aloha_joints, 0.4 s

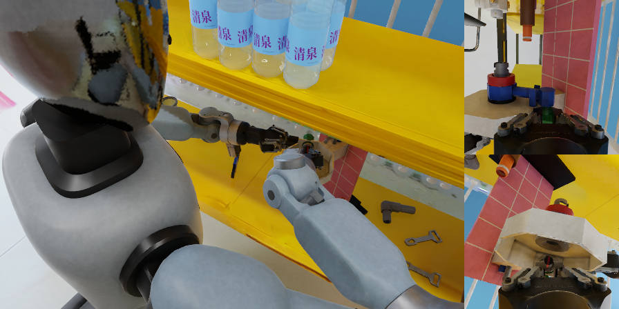R joints 9 47 -58 126 -101 30 -47, 494 50 264, 73 48 -49, -64 73 -24, 14. L joints 35 -39 16 -84 119 25 -42, 523 85 239, 45 -88 15, 89 45 -1, 15. Camera -61 -361 924, 42 56 -71, 80 -60 0
[0.616, -0.682, 0.283, -1.473, 2.083, 0.429, -0.741, 0.15, 0.157, 0.828, -1.009, 2.198, -1.755, 0.518, -0.826, 0.13]

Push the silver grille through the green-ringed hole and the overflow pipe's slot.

[0.616, -0.682, 0.283, -1.473, 2.083, 0.429, -0.741, 0.00, 0.187, 0.837, -1.037, 2.188, -1.742, 0.499, -0.830, 0.00]
